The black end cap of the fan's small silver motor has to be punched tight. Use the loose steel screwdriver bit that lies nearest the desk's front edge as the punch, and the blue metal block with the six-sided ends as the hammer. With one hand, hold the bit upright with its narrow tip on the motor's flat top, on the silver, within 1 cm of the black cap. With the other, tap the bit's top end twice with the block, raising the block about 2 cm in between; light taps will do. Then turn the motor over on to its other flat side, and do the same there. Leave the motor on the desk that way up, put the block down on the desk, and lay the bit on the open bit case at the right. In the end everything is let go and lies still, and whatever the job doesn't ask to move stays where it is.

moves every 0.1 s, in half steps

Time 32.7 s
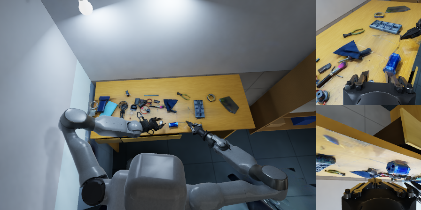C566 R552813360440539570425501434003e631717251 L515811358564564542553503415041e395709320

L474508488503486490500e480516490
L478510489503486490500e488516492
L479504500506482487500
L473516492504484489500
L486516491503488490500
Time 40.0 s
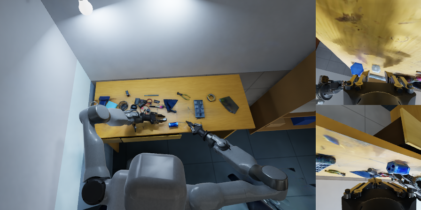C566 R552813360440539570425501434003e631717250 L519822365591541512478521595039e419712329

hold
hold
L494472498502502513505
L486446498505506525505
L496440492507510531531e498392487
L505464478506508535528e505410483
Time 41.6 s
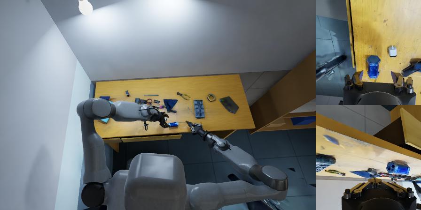C566 R552813360440539570425501434003e631717250 L525813355556583508483501599071e429683325

L514502483499504510500
L512500487501504511500e497512503
L508498496502502507500e477522505
L506498500
hold
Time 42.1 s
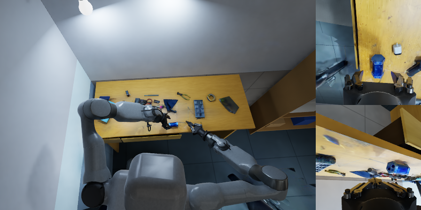C566 R552813360440539570425501434003e631717250 L527813352550586507486500599071e429685326

hold
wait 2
L509512505500498500496
L519522506
L525528501500500500485e500546515
L522526503500500500487e491552514
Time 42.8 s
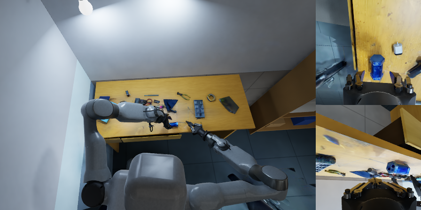C566 R552813360440539570425501434003e631717250 L530817353549587508485500599061e430690328

L518526502499500497491
L516524503
L512526502
L510528501e491546508
L504518501499500502460e486538506
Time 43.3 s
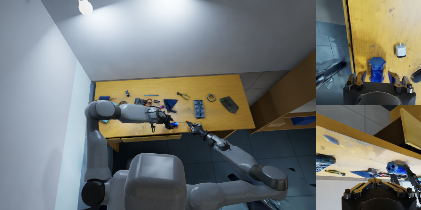C566 R552813360440539570425501434003e631717250 L533824353550587507486500599050e430699329

L503504499498498499460
L506494502501500498460
L502498501500500500469
L503498499500500500469
L503498499500500500469
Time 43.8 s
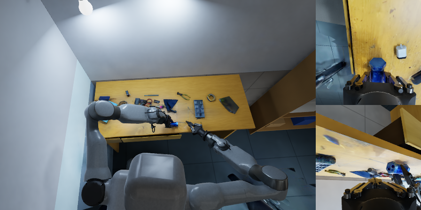C566 R552813360440539570425501434003e631717250 L533824354549587507485500599032e428701330

L503484499
L503470499
L495446509
L486432517e464468489
L488446517e465482491
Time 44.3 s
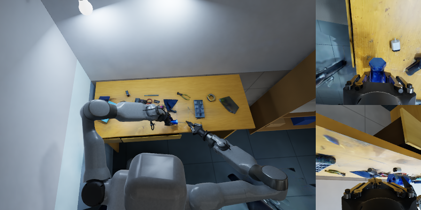C566 R552813360440539570425501434003e631717251 L531814356549587508485500599032e425696328

R471502506 L489450513
R442504511 L484448510
R431502506 L486446519
R429502507 L483456520
R426504510 L479462521
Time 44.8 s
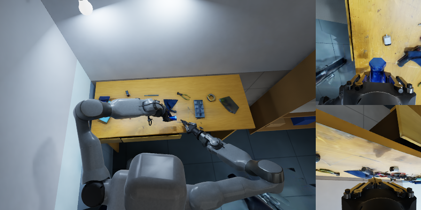C566 R543813362441539571424501435003e630718257 L528804358550586507485501599032e420690326

R431502508e490516539 L478468523
R429502507e487518540 L474480530
R432504510 L470490530
R429504505 L468492534
R440502504 L481494521
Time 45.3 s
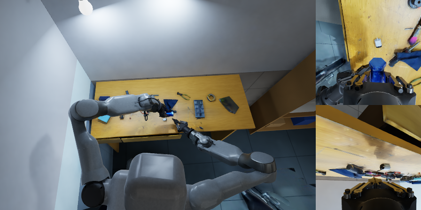C566 R528814365440539570424501435003e627721268 L522800364550586507485501599032e416688324

R453502504 L493498510
R461502505 Le492510500
R475502500 Le489510501
R479502500
R480502502
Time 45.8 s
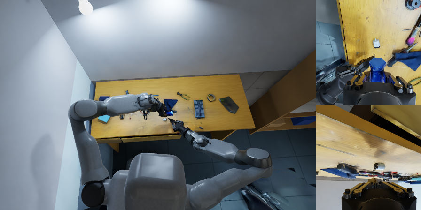C566 R520815366440539570424501435003e624723273 L522799365550586507485500599032e415689324

R478502504
R479502502
R480502502
R480502502
R483502501
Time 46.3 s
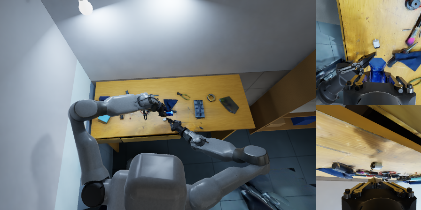C566 R516815367440539570424501435003e623724276 L521799365550587507485500599032e415689324

R490502499
R494500500
hold
hold
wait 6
R500508500 L480508498
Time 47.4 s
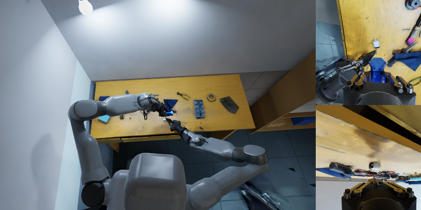C566 R515815367440539570425501434003e622724277 L521799365550586508485500599032e414689324

R499514497 L462516494
R499514497 L465518491
R499512497 L476518490
R503510499 L482516492
R503510499 L476520495
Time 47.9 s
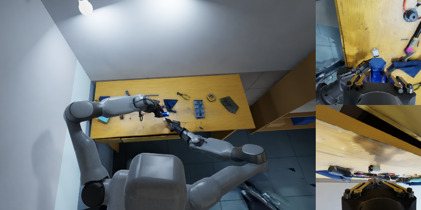C566 R515817366440539570425501434003e621725278 L515802365550586508485500599032e410690323

R503510499 L485516493
R501508498 L489514495
R501508498 L491516495
R501508498 L490516497
R503508499 L490516497e504496501
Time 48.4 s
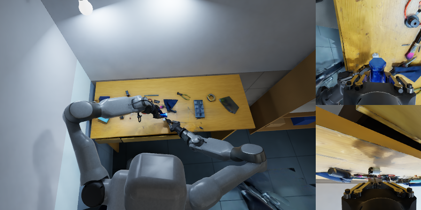C566 R515818366440539570425501434003e621726279 L512806364550586507485500599032e408691323

R503506499e502510492 L492516498e506496502
R501506498e503510490 L492512498
R503504499 L498504499
R505504497
R505504497
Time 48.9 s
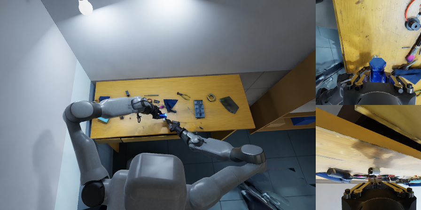C566 R514819366440538570425501434003e621727278 L511807364550586507485500599032e409691323

R504504499
R503504499
R503504499
R503504499
R503504499
R503504499
hold
L500512500
L501526498
L499534497
L497534501
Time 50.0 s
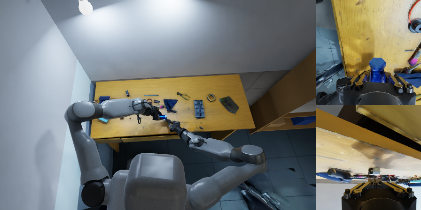C566 R514819366439538570425501434003e621727278 L511812363550586507485500599032e410693324

L499520504
L497508503
L497478503
L497452503
L501458504e501464490
